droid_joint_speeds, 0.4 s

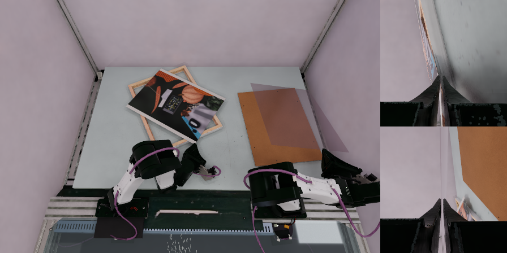R joints -90 52 22 -15 -69 53, 171 -468 177, 93 -25 -26, -22 16 -96, 2. L joints -65 125 25 82 -31 81, 265 15 28, 80 -53 -28, -22 16 -96, 3. Camera -167 14 959, 50 3 -87, 1 -100 -2

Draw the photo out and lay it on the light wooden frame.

[0.05, 0.45, -0.46, 1.01, 0.09, -0.15, 1.00, -0.07, -0.10, -0.11, -0.02, -0.08, -0.02, 0.79]
